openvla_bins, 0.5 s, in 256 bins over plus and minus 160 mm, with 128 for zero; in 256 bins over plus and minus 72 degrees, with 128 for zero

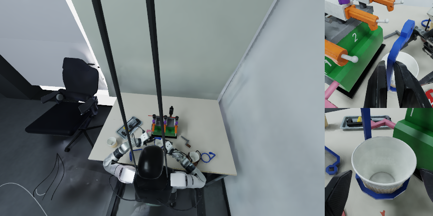R -7 290 965, -69 -31 65, 68 -58 45, 82. L -62 232 918, 86 -5 51, 36 78 -52, 10. Camera 1026, 2 -63 -77

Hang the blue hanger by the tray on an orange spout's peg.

144 135 114 128 128 128 255 128 128 128 128 128 128 0
